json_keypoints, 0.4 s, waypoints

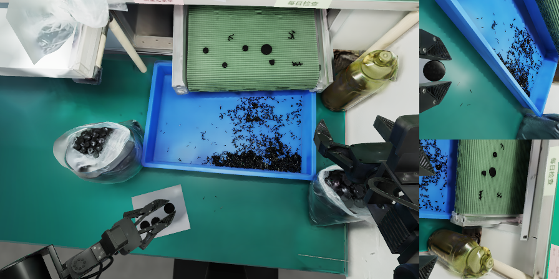R 318 -233 299, 78 1 -62, 9 -99 10, 103. L 74 184 107, 48 -60 -64, -78 -62 0, 31. Camera 159 20 791, 19 8 -98, 7 -100 -7
{"right": {"points": [223.8, -234.2, 373.7, 312.2, -172.2, 293.0, 323.0, -294.1, 304.8]}, "left": {"points": [16.6, 256.3, 184.4, 53.8, 168.2, 107.5, 93.7, 200.1, 107.3]}}

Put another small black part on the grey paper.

{"right": {"points": [223.7, -234.2, 373.4, 312.1, -172.1, 292.7, 322.9, -294.0, 304.5]}, "left": {"points": [-24.2, 277.8, 118.9, 14.9, 192.2, 41.6, 47.6, 217.1, 41.5]}}
